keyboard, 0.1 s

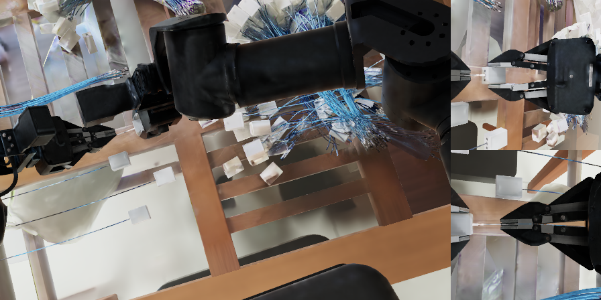R -140 888 205, -32 94 -13, -35 0 94, 24. L -208 883 180, 77 57 28, 35 0 -94, 1. Camera 909, 0 98 17, 100 0 0

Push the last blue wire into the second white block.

R> x24 L> d1 x1
